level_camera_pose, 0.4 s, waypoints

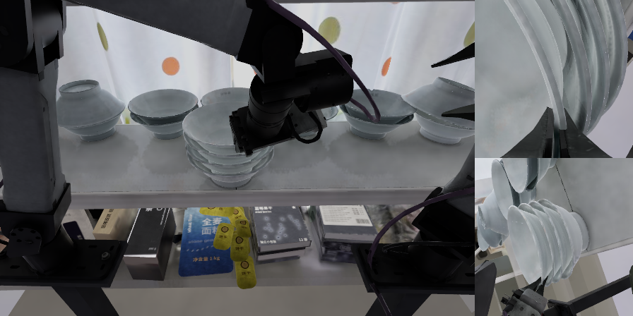R 372 167 437, -44 48 76, 36 87 -34, 87. L 5 271 410, -2 79 61, 30 59 -75, 3. Camera 408, -1 59 81, 100 1 0
R593542359456548576536587466087 L501568353498579561530559425003

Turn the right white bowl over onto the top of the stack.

L501567352498579561530559425018
